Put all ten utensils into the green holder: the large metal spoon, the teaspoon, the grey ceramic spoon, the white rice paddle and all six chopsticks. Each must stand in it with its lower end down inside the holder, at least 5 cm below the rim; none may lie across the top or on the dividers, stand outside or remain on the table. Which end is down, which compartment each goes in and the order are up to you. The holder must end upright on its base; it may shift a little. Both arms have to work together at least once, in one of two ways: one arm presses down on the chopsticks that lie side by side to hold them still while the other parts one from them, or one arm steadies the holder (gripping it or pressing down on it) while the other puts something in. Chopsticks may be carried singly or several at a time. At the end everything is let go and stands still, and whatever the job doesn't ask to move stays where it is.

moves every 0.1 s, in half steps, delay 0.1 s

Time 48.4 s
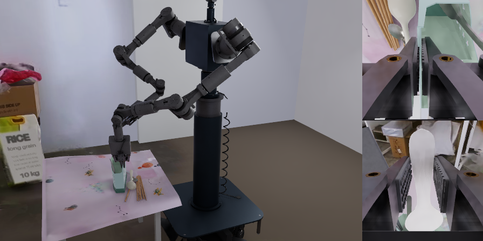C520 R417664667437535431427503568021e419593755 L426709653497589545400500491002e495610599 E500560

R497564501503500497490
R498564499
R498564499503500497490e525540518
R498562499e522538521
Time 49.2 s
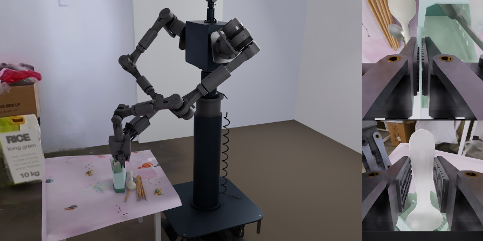C520 R416687666439540432427504568021e427605759 L426709653497589545400500491002e495610599 E500560

R499528502
R498514499e507514516
R500512500501500498490e503514519
R497516501
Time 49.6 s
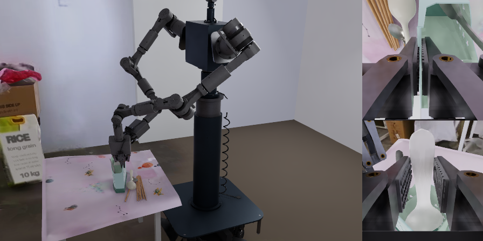C520 R416692666439541432427503568021e429608760 L426709653497589545400500491002e495610599 E500560

R497514501
R500510500
R500510500501500498490
R500510500
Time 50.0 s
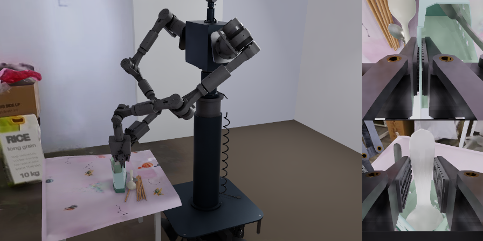C520 R416694666440542432426503568021e430609761 L426709653497589545400501491002e495610599 E500560

R498510499e506512513
R500508500e507512516
R499504504
hold
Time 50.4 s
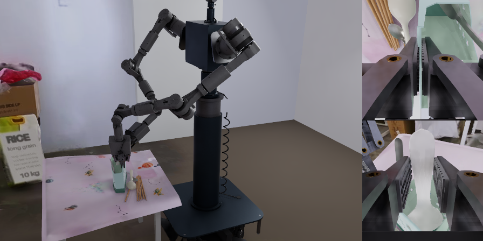C520 R416696665440542432426504568021e431611762 L426709653497589545400501491002e495610599 E500560

hold
hold
R500500500501500498514
R500500500501500498514
R500500500500500500513
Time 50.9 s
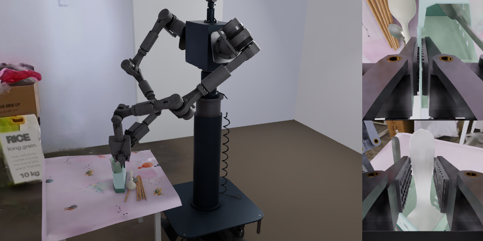C520 R415696666440543433427504568025e431611763 L426709653497589545400501491002e495610599 E500560

R500500500500500500506
hold
hold
hold
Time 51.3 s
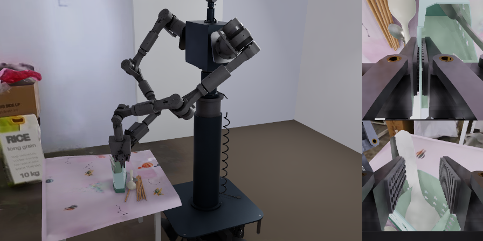C520 R415696666440543433427504568032e431611763 L426709653497589545400501491002e495610599 E500560

R514486514
R527474530
R534460550
R538450567
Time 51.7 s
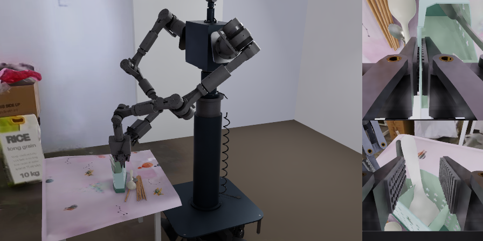C520 R419692670440542432427504568032e429610765 L426709653497589545400501491002e495610599 E500560

R540448574
R541446576
R540448574e485500548
R538450571e490504546
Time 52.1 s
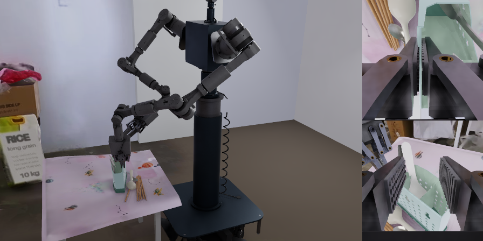C520 R428679686440542432427504568032e424608774 L426709653497589545400501491002e495610599 E500560

R529464557
R521476539
R510488519
R502498505
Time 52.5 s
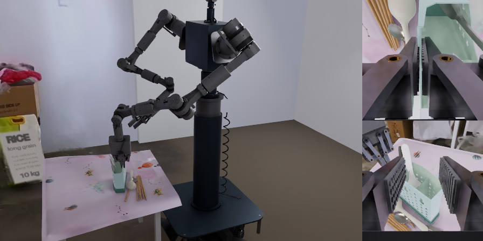C520 R433672697440542432427504568032e422609780 L426709653497589545400500491002e495610599 E500560

hold
hold
R503508499501502496500e504504501
R509532499503506488500e510510508
R516560502505510476500e519520516
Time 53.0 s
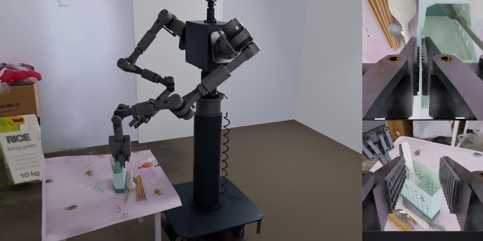C520 R434674697440545433428506569032e423610781 L426709653497589545400500491002e495610599 E500560

R526584506506518464500e526528526
R538602507504526452500e537536532
R550614509504530441500e545540539
R559614508501538434500e551540546
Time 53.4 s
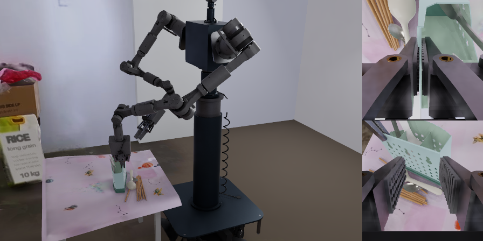C520 R442693698449565443443524579032e430616787 L426709653497589545400500491002e495610599 E500560

R565606504495546427500e557542546
R565594498489554425500e562540550
R555576487483560424500e566536550
R535558482480566425500e566532550
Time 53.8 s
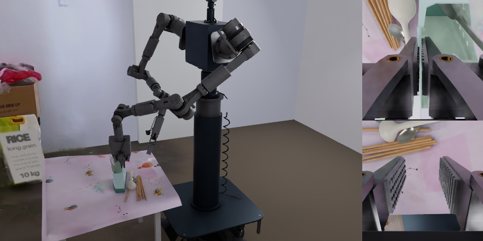C520 R456715697474584452496548587032e442624797 L426709653497589545400500491002e495610599 E500560

R506540479475570432500e567528548
R472528483472574440500e565522547
R445520491473574448500e561518541
R425514505473570459500e556512537
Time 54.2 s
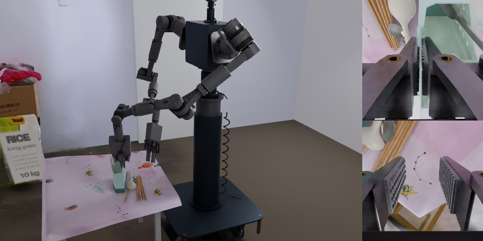C520 R455723691490582443564549559032e455630807 L426709653497589545400500491002e495610599 E500560

R415510518477562467500e549508534
R418510528482552476500e539506526
R433508527486540486500e529504520
R462506519492524493500e517502511
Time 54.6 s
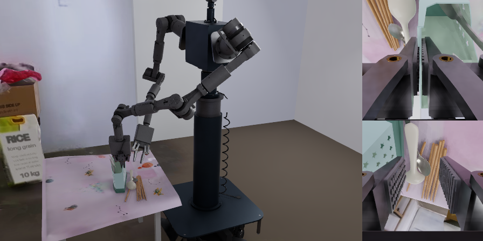C520 R437725694480574436591538517032e465632813 L426709653497589545400500491002e495610599 E500560

R487504510499508497500e505500504
hold
hold
hold
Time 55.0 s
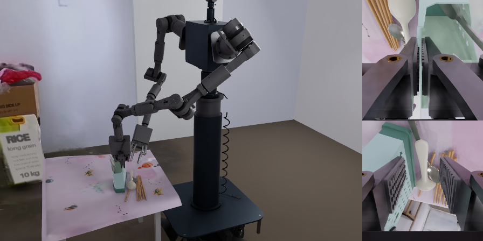C520 R435725696478573436593536510032e467632814 L426709653497589545400500491002e495610599 E500560

hold
R495514496499498504496
R490528492499498508500
R491534490501498509500
R494530489499498508500
R496518494
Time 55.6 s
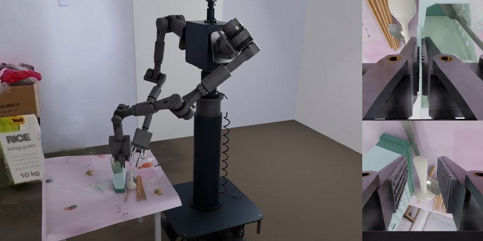C520 R433732696474572436591541510028e466633811 L426709653497589545400500491002e495610599 E500560

R497514492499500502500
R494516489499500504500
R496514490
R498508493
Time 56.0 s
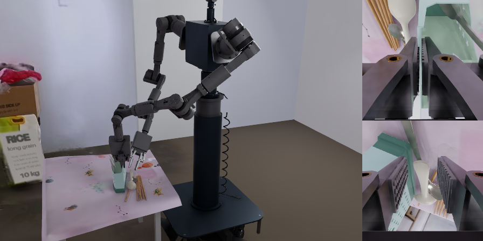C520 R431735694473571435589544510028e466633807 L426709653497589545400500491002e495610599 E500560

R498504493
R498506493
R498508493
R498508493
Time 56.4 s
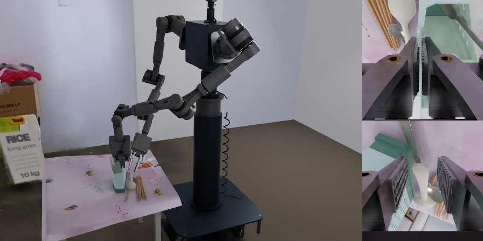C520 R431737693473571435589544510028e465633805 L426709653497589545400500491002e495610599 E500560

R497506492
R498502495
R501498498502498501488
R500496500502498501488
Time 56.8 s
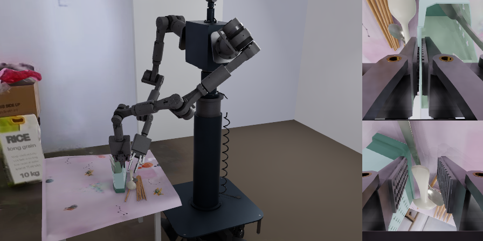C520 R431738692473571435589544511026e464633803 L426709653497589545400500491002e495610599 E500560

R499500502500500500476
R500500500500500500483
R500500500500500500484
R501500498500500500485
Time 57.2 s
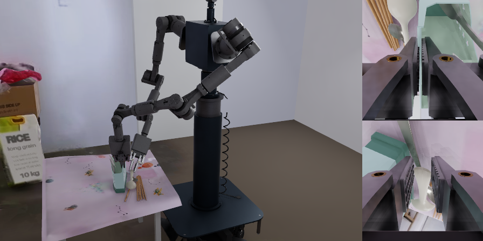C520 R431737691473571435589544511016e464633803 L426709653497589545400500491002e495610599 E500560

R500500500500500500485
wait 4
R500500500500500500514
R500500500500500500508
R501500498500500500506
hold
hold
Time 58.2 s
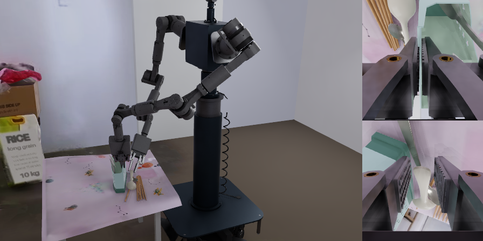C520 R431737691473571435589544511022e464633803 L426709653497589545400500491002e495610599 E500560

hold
R500500496
R501502492
R501502492
R501500492
R501500492
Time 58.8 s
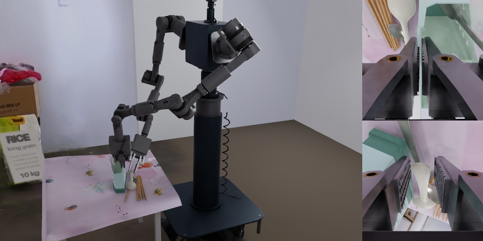C520 R431737690473571435589544511022e464633802 L426709653497589545400500491002e495610599 E500560

R500500494500500500477
R501500498500500500477
R500500500500500500484
R500500500500500500484
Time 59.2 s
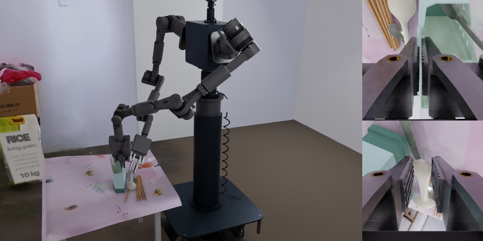C520 R431737689473571435589544511017e465634801 L426709653497589545400500491002e495610599 E500560

R500500500500500500484
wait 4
R507476498
R516452498501498503490
R520434499508488512490
R521426502514478519490
R514428497513476520490
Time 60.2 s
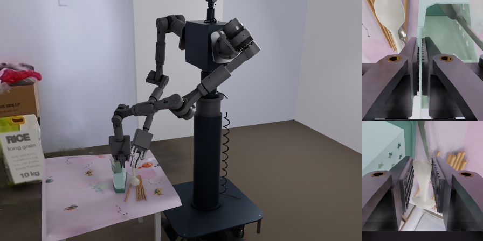C520 R434727689473573437585549520017e471634806 L426709653497589545400500491002e495610599 E500560

R510434496515476521490
R504436495515474521490
R502440494515474521490
R500442494515474521490
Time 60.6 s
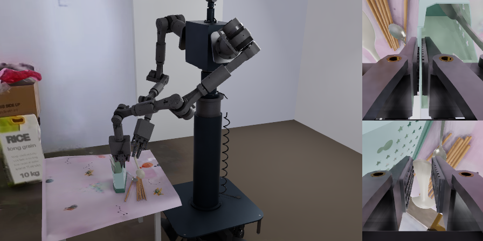C520 R436713689473576441571557542017e470634808 L426709653497589545400500491002e495610599 E500560

R497444492515474521490
R495446491515474523490
R492446493515474523490
R492448493515474521490
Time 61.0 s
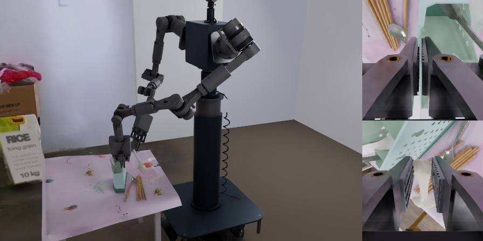C520 R435702688472579446550561562017e462632806 L426709653497589545400500491002e495610599 E500560

R488448491515476521490
R487450490515474521490
R487452490515474521490
R481452493515474523490
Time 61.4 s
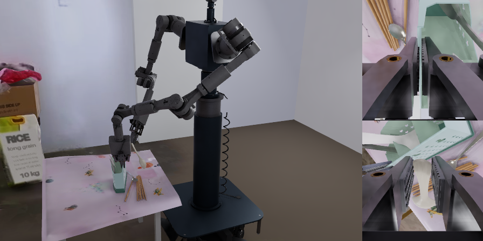C520 R433691687469581450527558577017e451629801 L426709653497589545400500491002e495610599 E500560

R482452491513474522490e435468468
R480456490515476521490e432464465
R478456489517474522490
R478456489515474523490
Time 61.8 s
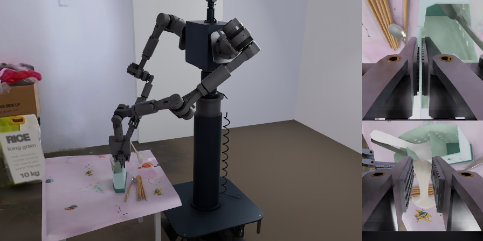C520 R429681685465582454502550587017e438623794 L427709653497589545400501491002e495610599 E500560

R478458491515474523490
R478460491515474521490
R476460490515474521490e444450463
R476460490515474523490e444446463
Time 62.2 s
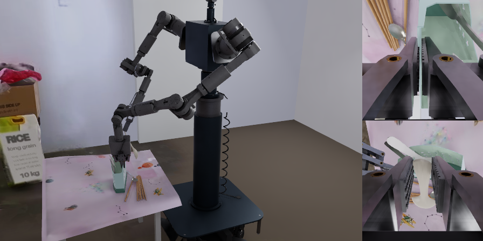C520 R425673684461581456476537590017e428615786 L427709653497589545400501491002e495610599 E500560

R472460489515474523490
R471464491517474522490
R471464491517476522490
R473464492515476521490
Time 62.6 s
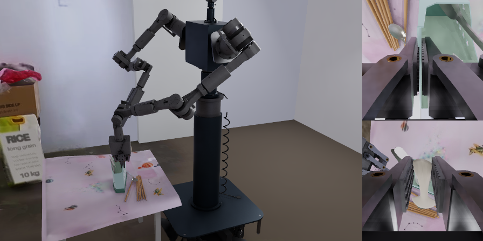C520 R420664682456579458453520586017e418605779 L427709653497589545400501491002e495610599 E500560

R475466492513476520490e463444474
R479474494510482517490e469450479
R483480493507486514490
R493490497504494506490
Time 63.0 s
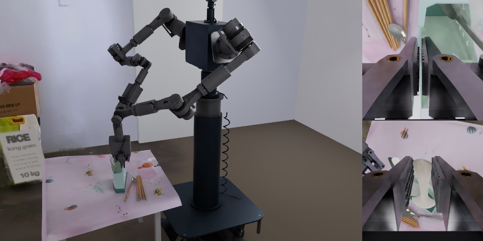C520 R415658680452577458438505579017e412595775 L427709653497589545400501491002e495610599 E500560

hold
hold
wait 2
R500520500
R500540500
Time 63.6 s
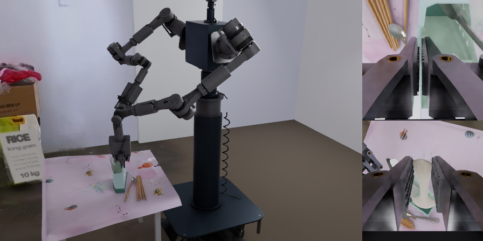C520 R414658680451576458437503578017e412594774 L427709653497589545400501491002e495610599 E500560

R498556499501500496490
R496564499502500494490
R492566499504500495490
R493568497507500494490e510510496
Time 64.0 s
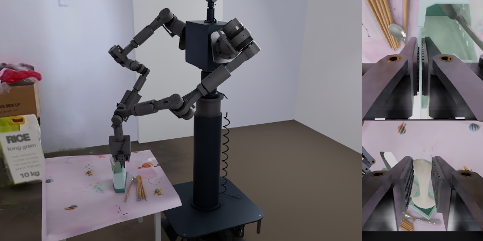C520 R413670679453578459437503578017e414598776 L427709653497589545400501491002e495610599 E500560

R493568495507502494490e510508491
R491562494505500493490
R495536496504500495490
R496530500504502495490
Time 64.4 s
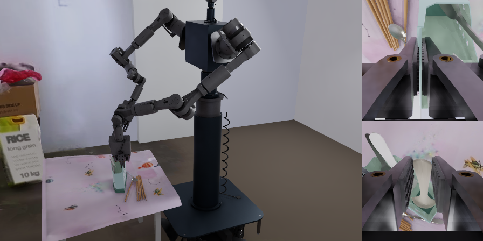C520 R411683678457582462437503578017e416601774 L426709653497589545400501491002e495610599 E500560

R495536496504500495490
R495534496504500495490
R497526497
R498514499501500498490
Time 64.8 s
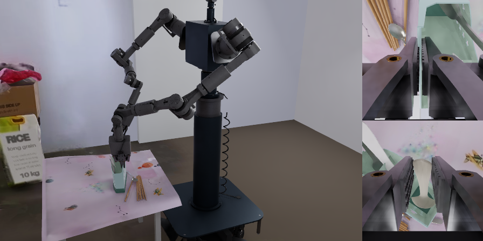C520 R410690678459584465438502578017e418602773 L426709653497589545400501491002e495610599 E500560

R500514500503500497490
R498514499
R499512497
R498512499501500498490
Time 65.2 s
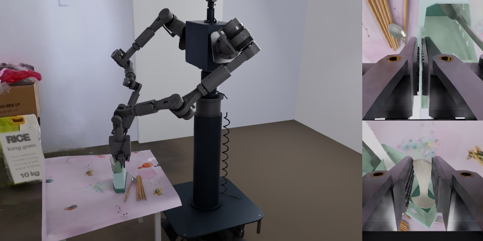C520 R410693677461585466438503578017e418602772 L426709653497589545400501491002e495610599 E500560

R498510499
R498510499501500498490
R501510498
R500508500503500499490
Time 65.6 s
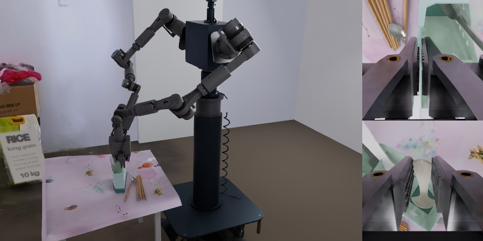C520 R410695677462586466438503578017e419603772 L426709653497589545400501491002e495610599 E500560

R500504500
hold
hold
hold
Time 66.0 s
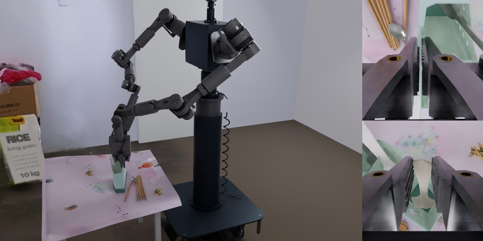C520 R410696677462587467438503578017e419603771 L426709653497589545400501491002e495610599 E500560

R500500500500500500514
R500500500500500500514
R500500500500500500513
R500500500500500500505
hold
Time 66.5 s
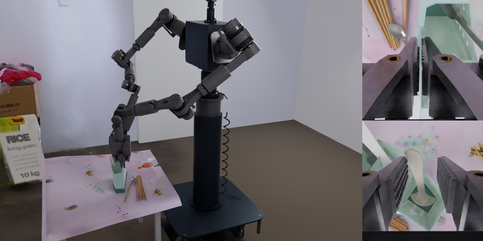C520 R410696677462587467438503578028e419603771 L426709653497589545400501491002e495610599 E500560

hold
hold
R514488514
R528474526
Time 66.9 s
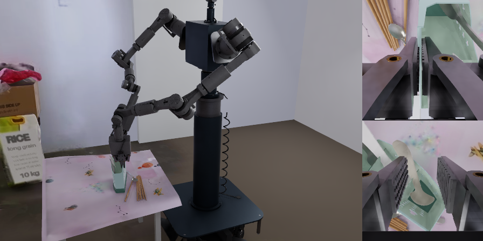C520 R410696678462587467438503578028e419603772 L426709653497589545400501491002e495610599 E500560

R537460547
R538448567
R536446577
R534446578
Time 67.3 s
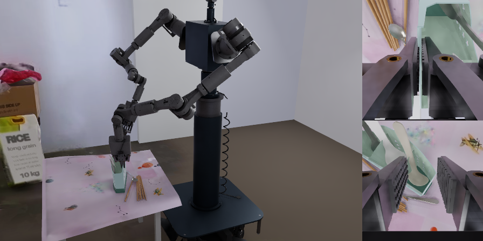C520 R418686688462586467438503578028e415601779 L427709653497589545400500491002e495610599 E500560

R532448575
R531450573
R525462555
R517472539e479470509
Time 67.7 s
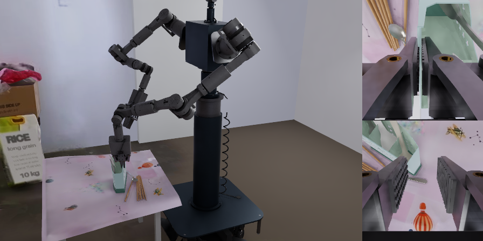C520 R425675704462586467438503578028e411597788 L427709653497589545400500491002e495610599 E500560

R508486518e483474500
R499496504
hold
hold
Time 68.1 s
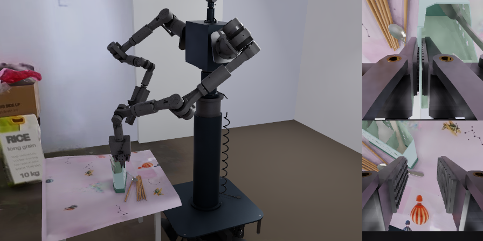C520 R427673709462587467438503578028e409594790 L427709653497589545400500491002e495610599 E500560

R500506500499502497500e501502503
R499520497501508492500e506508502
R497540497504518484500e513520501
R498558495503528477500e518528503
R500572494502538468500e523534503
